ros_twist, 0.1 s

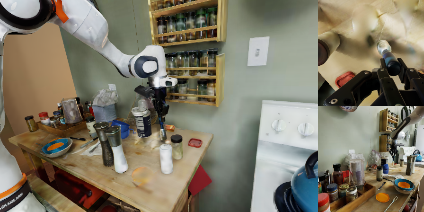R 580 -187 142, 0 -1 -100, 50 87 -1, 22. Camera -53 -612 467, 78 54 -32, 54 -84 -9

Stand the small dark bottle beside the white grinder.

twist: {linear: {x: 0.002, y: -0.004, z: 0.002}, angular: {x: 0.00, y: 0.00, z: 0.00}}
gripper: {position: 0.000}
